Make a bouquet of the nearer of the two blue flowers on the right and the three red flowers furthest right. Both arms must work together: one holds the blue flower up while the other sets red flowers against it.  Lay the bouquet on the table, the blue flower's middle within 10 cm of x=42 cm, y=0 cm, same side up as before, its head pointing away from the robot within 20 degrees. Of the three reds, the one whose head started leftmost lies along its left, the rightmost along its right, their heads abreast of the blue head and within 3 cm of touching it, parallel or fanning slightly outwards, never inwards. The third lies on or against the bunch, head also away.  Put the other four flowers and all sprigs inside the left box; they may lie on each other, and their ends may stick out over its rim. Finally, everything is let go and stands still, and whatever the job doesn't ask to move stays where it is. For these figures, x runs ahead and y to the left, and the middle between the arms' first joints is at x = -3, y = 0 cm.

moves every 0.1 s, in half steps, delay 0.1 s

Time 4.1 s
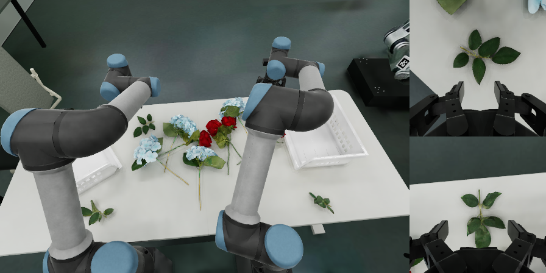C557 R578726468500600499600500500085 L405723438500600500442500419045

R500498500
R500498500
R506518501 L504516497
R512538500 L511532493500496500500
R512566500 L511556493
R512592498 L509576493
R508600497 L507582495
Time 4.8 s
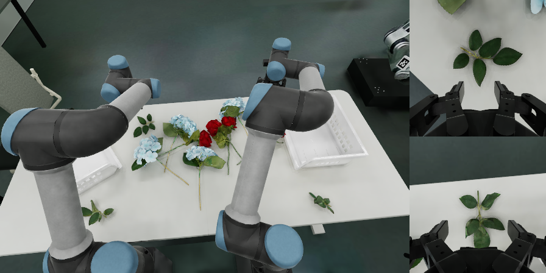C557 R579729468500600500600500500085 L406726438500600500443500418045

R504598497 L504580497
R503576496 L504562497
R502556498 L504544497
R502538498 L504528497
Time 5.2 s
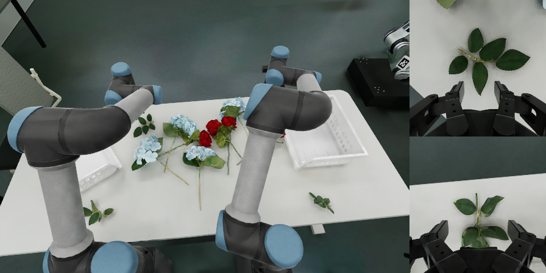C557 R579738468501600500600499500085 L406734438500600500443500418045

R502526498 L503518496
R503520496 L503512496
R501516496 L503508496
R501514496 L502506498
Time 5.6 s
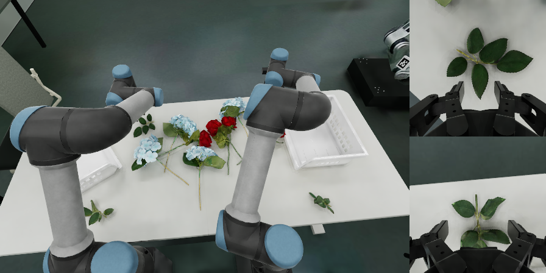C557 R579740468500600500600500500085 L406736438500600500443500418045

R500510498
R500506498
hold
hold
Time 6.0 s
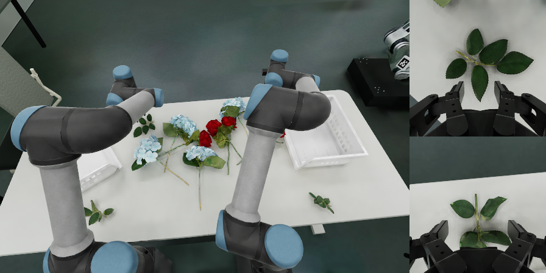C557 R579742468500600500600500500085 L406737438500600500443500418045

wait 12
R500500502
R500502500
R500504500
R500506500
R500508500
R500510500
R500512500
R500514500
R500516500
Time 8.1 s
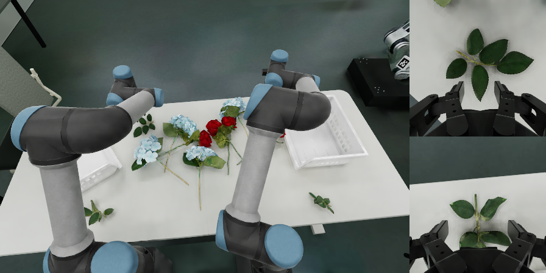C557 R579742468500600500600500500085 L406737438500600500443500418045

R498518500
R498518498
R498520498
R498520498
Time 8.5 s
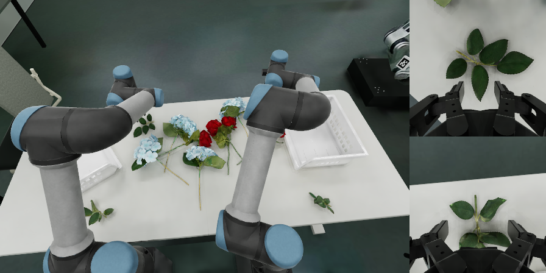C557 R580742468500600500600500500085 L406737438500600500443500418045

R498520498
R498520498
R498522498
R498520498
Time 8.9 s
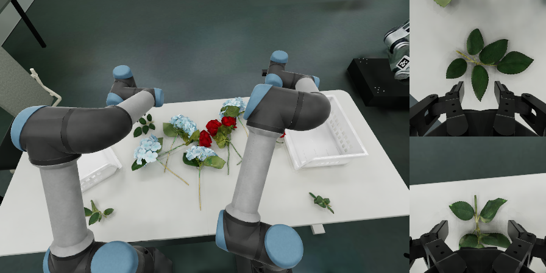C557 R579743468500600500600500500085 L406737438500600500443500418045

R498518498
R498518498
R498516498
R498514498
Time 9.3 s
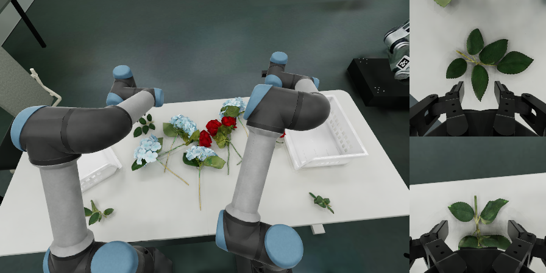C557 R579745468500600500600500500085 L406737438500600500443500418045

R498514498
R498514498
R500514500
R500514500
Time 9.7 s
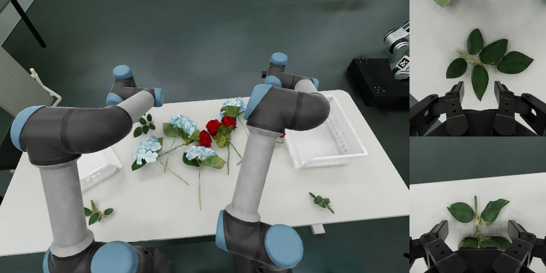C557 R579746468500600500600500500085 L406737438500600500443500418045

R500512500
R500512500
R500510500
R500510500
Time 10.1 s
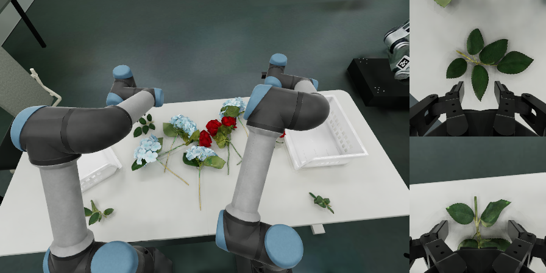C557 R579747468500600500600500500085 L406737438500600500443500418045

R500510500
R500512498
R498512498
R498512498
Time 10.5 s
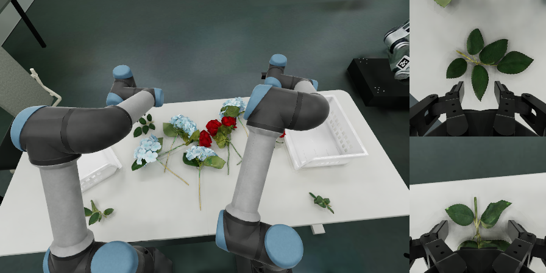C557 R579748468500600500600500500085 L406737438500600500443500418045

R500500500
hold
R500498498
R500496498
R500496500
R500494502
R500492502
R500492502
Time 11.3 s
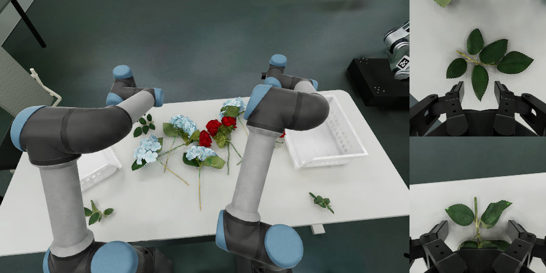C557 R579748468500600500600500500085 L406737438500600500443500418045

R500494502
R500494502
R499494504
R500486502 L500510500
R500478498 L500518500500502502500
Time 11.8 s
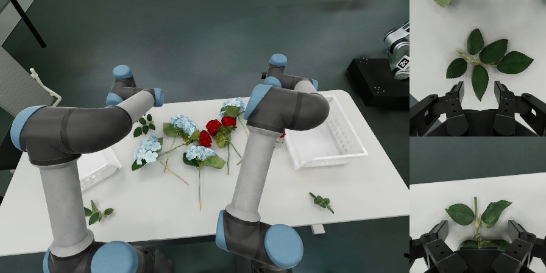C557 R579747468500600499600500500085 L406737438500600500443500418045

R499472496 L500526500
R499468494502502500500 L500534500
R499472496 L500532498
R499480496 L500528498
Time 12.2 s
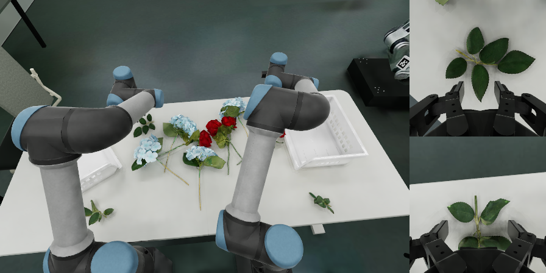C557 R579745468500600500600500499085 L406738438500600500443500418045

R501488496 L500522498
R501492496 L502518498
R500494498 L502514498
R502496498 L502512498
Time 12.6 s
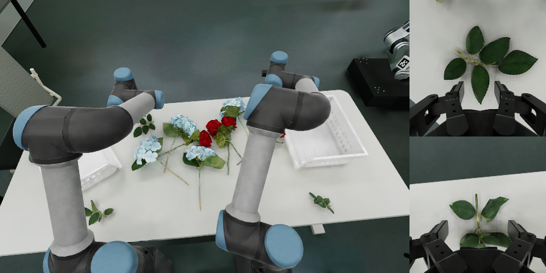C557 R579743468500600500600500499085 L406740438500600500443500418045

L502508498
L502504498
hold
hold
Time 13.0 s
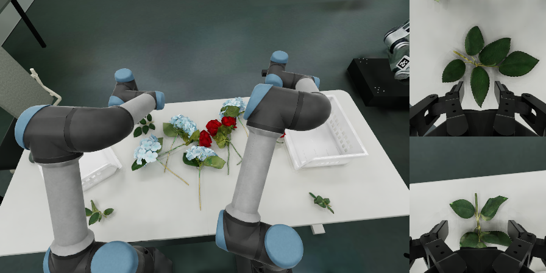C557 R579743467500600500600500499085 L406741438499600499443499418045

hold
hold
R498502500500500500460 L498498500502500500460
R498500500500500500460 L498498500502500500460
R498500500500500500460 L498496500502500500460
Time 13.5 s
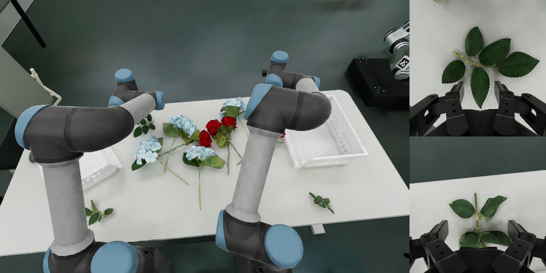C557 R579743467500600500600500499085 L406742438499600499443499418045

L500494502
R500500500500500500460 L500494502502500500464
R500500500500500500460 L500492502500500500478
R500498500500500500460 L500494502500500500485
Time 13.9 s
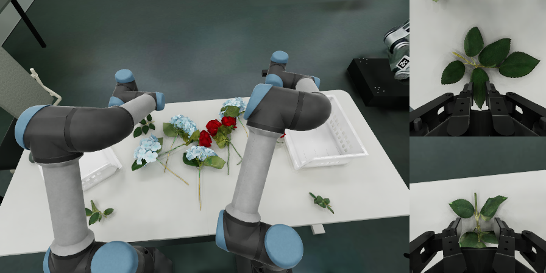C557 R579743467500600500600500499045 L406741438499600500443499418015

R500498500500500500460 L500494502500500500485
R500498500500500500460 L496478499500498500485
R500498500500500500470 L492462497
R500498500500500500485 L474444481500486500490
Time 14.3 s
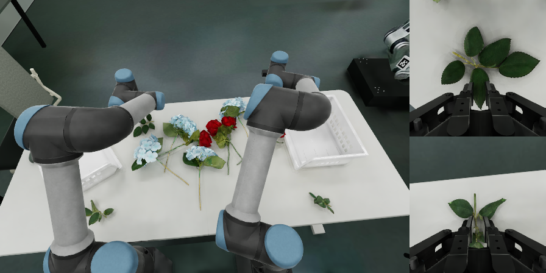C557 R579743467500600500600500499006 L406740438499600500443499418015

R500498500500500500493 L456430466500476500490
R498480500500500500494 L425432440500460500490
R498462500500500500494 L398436418500446500490
R492428499500502500494 L373452395500430500490
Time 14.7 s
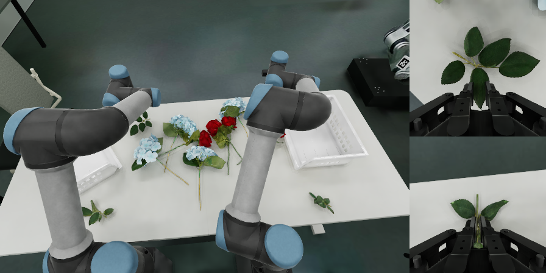C557 R579742467500600500600500499006 L400732433499600500452500412015

R486400496500504500494 L352466380500420500490
R465368489500512500494 L342480368500414500490
R444346483500518500494 L334490363500410500490
R409342470500528500494 L331498361500408500490
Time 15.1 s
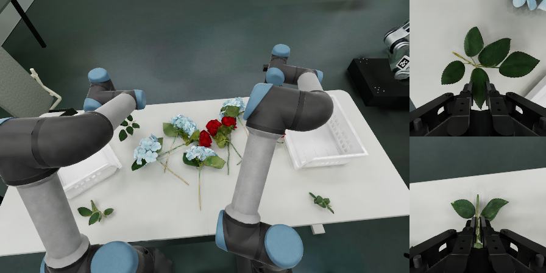C557 R577730466500600500600500496005 L383727419499600500483500401015

R380346460500538500494 L329502359500406500490
R349370448500548498494 L329506359500406500490
R326396439500554500494 L331506359500406500490
R311428431500560500494 L335510361500408498490
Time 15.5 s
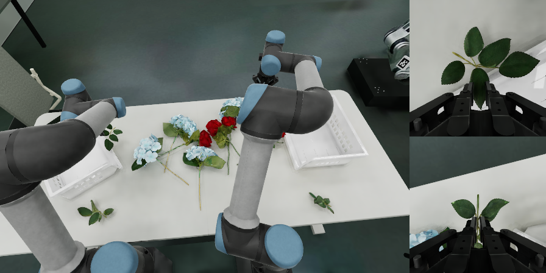C557 R562712461500600500598500479005 L362727403499600500521500402015

R300452427500564500494 L338514364500410498490
R296470425500566500494 L345524371500414498490
R292480424500566500494 L353532376500418500490
R290486422500566500494 L373546393500430500490
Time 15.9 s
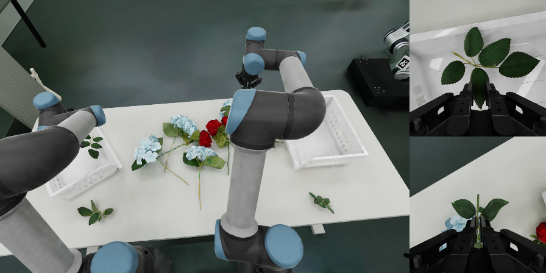C557 R539706453500600500589500454005 L343729387500600500555500417015

R290488422500568500494 L389558407500440500490
R290490422500568500494 L420570431498456500490
R290490422500568500494 L446576451498470498490
R290490422500568500494 L470562468498482498490
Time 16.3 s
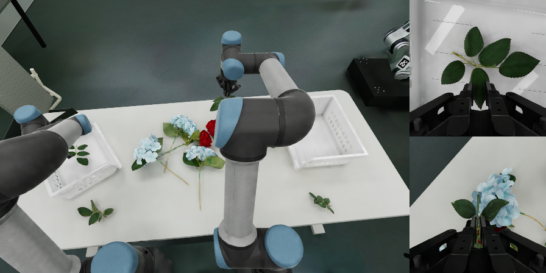C557 R514705444500600500572500431005 L331734377499600500573501431015

R288492422500568500494 L484548480498490498490
R294494425500566500494 L494532487498494498490
R300496425500562500494 L497522492
R321500432500556500494 L499518494
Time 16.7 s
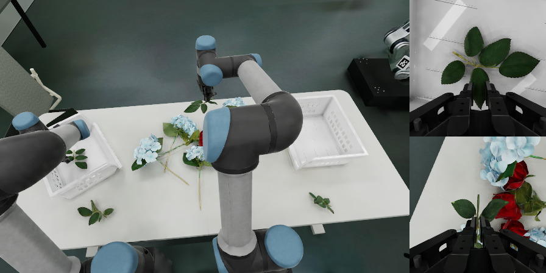C557 R489704435500600500550500413005 L329738376499600500575501434015

R338502441500550500494 L501514496
R371512453500540500494 L501512496
R398520464500532500494 L501510496
R432520477500522500495 L500506498
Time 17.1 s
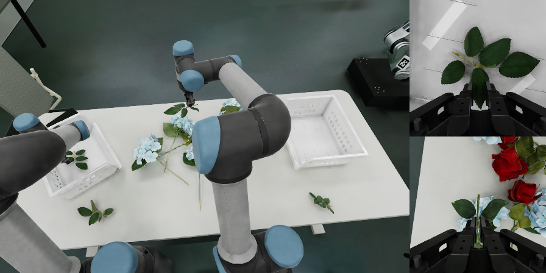C557 R471703428500600500532500405005 L329740375500600500576500435015

R457518486500512500495
R476512495500506500495
R486510498
R492510499
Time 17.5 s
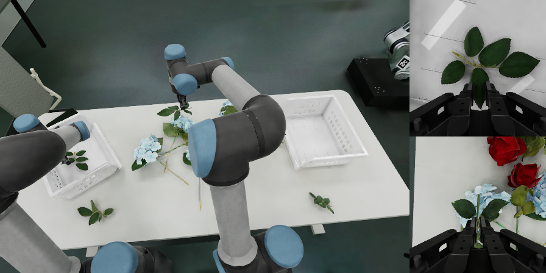C557 R466705426500600500527500404005 L329741375500600499576499435015

R494508501
R496508501
R498506502
hold
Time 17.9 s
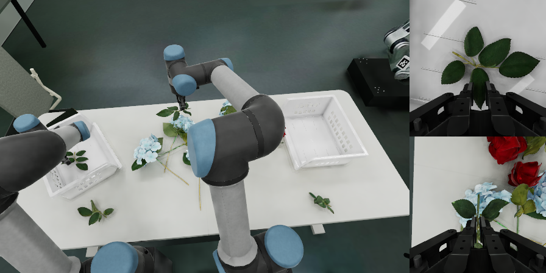C557 R466706426500600500527500404005 L329741375500600499576499435015

hold
hold
hold
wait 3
R485492494500506500495 L500496500500500502530
